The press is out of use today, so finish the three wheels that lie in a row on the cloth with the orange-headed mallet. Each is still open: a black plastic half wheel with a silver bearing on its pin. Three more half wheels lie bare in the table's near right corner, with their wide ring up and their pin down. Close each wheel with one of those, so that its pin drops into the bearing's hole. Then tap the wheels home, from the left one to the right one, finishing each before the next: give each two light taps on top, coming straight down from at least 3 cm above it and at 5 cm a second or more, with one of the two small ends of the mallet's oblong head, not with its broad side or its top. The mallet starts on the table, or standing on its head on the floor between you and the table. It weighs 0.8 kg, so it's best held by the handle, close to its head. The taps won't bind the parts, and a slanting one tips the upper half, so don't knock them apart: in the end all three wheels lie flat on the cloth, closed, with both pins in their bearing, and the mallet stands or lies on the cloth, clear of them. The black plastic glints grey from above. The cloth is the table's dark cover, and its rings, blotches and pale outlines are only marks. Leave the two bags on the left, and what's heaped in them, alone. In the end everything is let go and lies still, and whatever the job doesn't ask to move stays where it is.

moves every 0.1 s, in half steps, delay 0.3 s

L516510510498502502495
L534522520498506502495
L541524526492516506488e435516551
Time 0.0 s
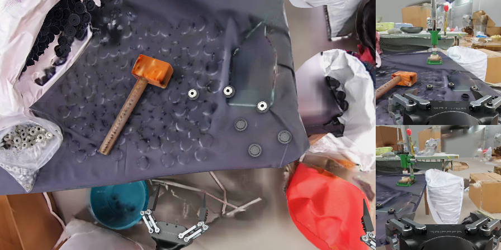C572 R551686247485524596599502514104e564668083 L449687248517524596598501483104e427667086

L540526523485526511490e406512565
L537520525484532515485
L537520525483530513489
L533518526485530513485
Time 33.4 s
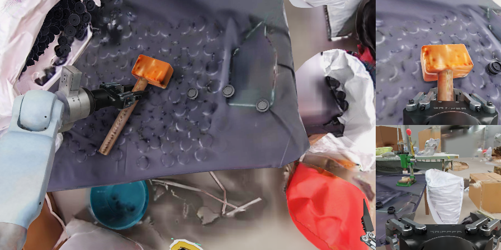C572 R551686247485524596599502514104e564668083 L411717310544583534581479445028e387618202

L515456505526516522490
L524456503528518521490
L524456501528518521490
L522456501528516523490e472468469
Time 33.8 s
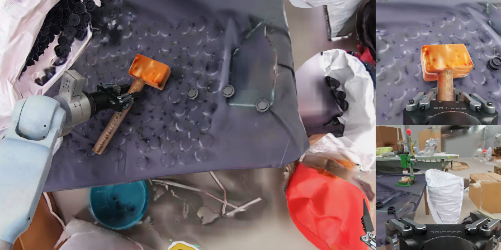C572 R551686247485524596599502514104e564668083 L410714310535585540579495440028e381614197

L522456503528516523490e477472472
L524456501528518523490
L522458501528516523490
L522460501530516523490
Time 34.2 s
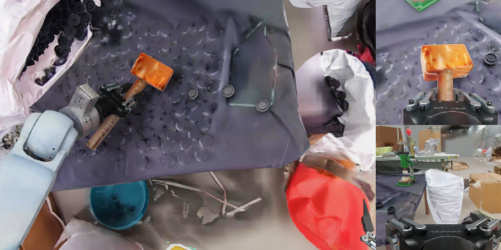C572 R551686247485524596599502514104e564668083 L412708309526582552571520432028e375609190

L526460502530516523490
L527460500528516523490
L527460500528516523490
L522462501528514523490
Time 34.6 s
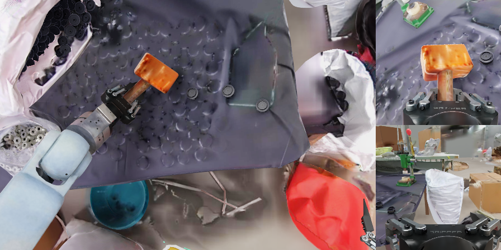C572 R551686247485524596599502514104e564668083 L415702309518575564557545431028e371606185

L523464499528514523490
L525464499529516525490
L525466497529516525490
L524470495528514523490
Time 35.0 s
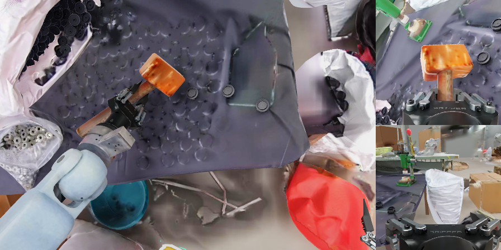C572 R551686247485524596599502514104e564668083 L419697308513564575539566436028e370606182

L524472495528514523490
L525472497527514525490
L525476497524514522490
L525478499521512517490
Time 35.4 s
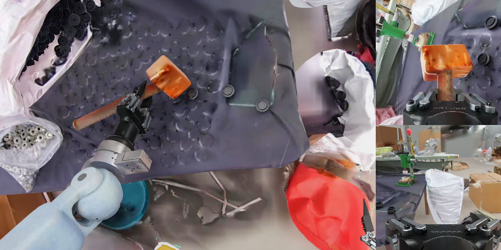C572 R551686247485524596599502514104e564668083 L424692307512551585519583448028e369606181

L518480500517508514490
L514484503514506509490
L514488503514508509490e502514502
L513492505518508512490
